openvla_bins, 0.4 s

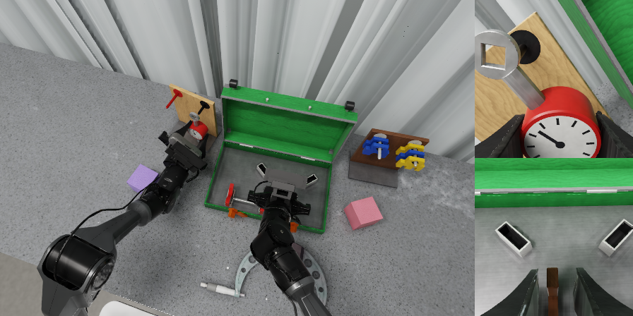R 109 80 771, 18 -33 93, 97 22 -11, 26. L -112 -72 830, 41 -78 48, 73 59 34, 52. Camera 807, 0 -45 -89

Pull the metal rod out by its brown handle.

129 128 141 128 128 128 63 129 127 131 128 128 128 103
